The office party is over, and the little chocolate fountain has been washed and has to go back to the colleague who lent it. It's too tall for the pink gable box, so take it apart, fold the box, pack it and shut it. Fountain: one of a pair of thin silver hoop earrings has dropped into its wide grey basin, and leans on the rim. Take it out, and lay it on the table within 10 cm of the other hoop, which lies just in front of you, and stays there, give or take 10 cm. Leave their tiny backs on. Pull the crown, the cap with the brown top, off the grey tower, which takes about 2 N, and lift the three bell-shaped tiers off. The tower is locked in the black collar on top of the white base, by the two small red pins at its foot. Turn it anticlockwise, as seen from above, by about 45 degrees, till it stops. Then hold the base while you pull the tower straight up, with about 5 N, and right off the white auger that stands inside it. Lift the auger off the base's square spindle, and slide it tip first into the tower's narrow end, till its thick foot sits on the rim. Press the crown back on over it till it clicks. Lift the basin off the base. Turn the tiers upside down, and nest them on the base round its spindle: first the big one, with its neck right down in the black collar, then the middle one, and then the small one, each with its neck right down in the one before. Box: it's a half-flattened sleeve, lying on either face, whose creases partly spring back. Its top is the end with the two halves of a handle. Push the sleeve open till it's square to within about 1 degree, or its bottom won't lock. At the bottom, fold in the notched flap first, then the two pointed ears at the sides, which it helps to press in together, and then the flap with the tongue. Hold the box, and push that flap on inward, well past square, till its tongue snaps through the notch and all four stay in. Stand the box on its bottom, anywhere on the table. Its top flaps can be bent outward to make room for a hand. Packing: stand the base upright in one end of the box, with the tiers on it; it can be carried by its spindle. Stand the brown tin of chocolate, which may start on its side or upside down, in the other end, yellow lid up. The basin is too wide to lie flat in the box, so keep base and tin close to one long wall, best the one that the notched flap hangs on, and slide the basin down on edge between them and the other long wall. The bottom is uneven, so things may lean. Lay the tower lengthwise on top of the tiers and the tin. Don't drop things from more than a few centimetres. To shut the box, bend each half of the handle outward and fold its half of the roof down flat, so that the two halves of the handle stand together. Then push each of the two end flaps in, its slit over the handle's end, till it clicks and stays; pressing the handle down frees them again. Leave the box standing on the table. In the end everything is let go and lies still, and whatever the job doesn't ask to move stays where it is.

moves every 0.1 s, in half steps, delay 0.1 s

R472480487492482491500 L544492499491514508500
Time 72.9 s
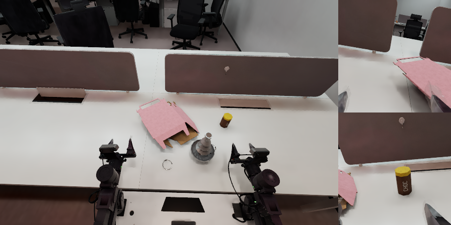C550 R590662341492501600599515508088 L443660345502498600599484498088

R444460472486464485500 L586482499483528516500
R423464464483450480500 L605474499478534523500
R420488461479448479500 L601476497478532525500
R422506461478448477481 L601478497478532525471
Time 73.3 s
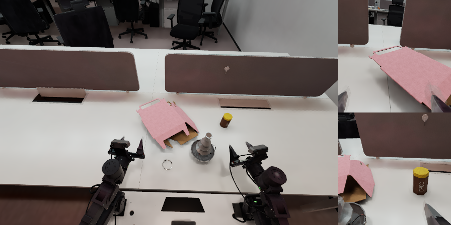C550 R579656336468513594595508531088 L463656344524513596597492477088

R422504460480450477481 L603478498478532525471
R422506460482450478489 L605478499478534525482
R424506460482450478500 L605478499478534523500
R456504474490468486500 L606480497478536523500
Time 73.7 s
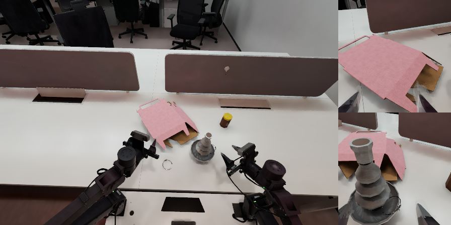C550 R564657329444531577581502559070 L483652344541532585590502456060

R483502487496486493500 L606480495478536523500
R495498494 L609480493478538523500
R497496497 L607478493478538523500
R498496499 L607480491477540522500
